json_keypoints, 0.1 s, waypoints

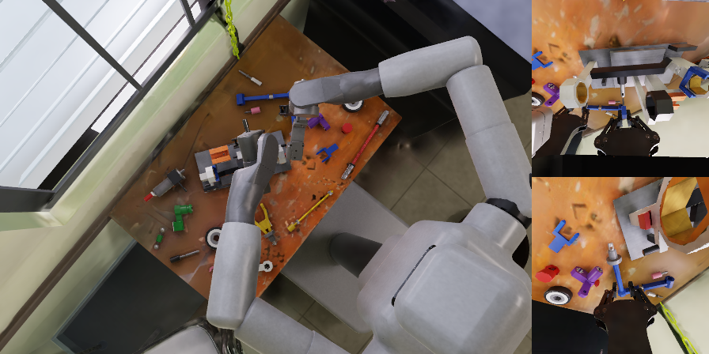R 463 -183 54, 10 -1 -99, 80 59 7, 27. L 512 -46 122, 22 -15 -96, 58 81 1, 10. Camera 368 78 1330, 3 -6 -100, -78 -62 1
{"right": {"points": [451.4, -181.3, 173.4, 444.3, -196.7, 52.3, 482.4, -168.6, 55.8]}, "left": {"points": [485.9, -27.6, 237.5, 520.9, -33.7, 121.9, 503.6, -57.8, 121.7]}}

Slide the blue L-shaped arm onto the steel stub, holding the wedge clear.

{"right": {"points": [474.5, -220.7, 169.3, 464.4, -196.2, 49.9, 509.2, -182.9, 58.2]}, "left": {"points": [487.0, -26.2, 239.1, 519.6, -36.3, 123.6, 508.0, -52.6, 123.5]}}
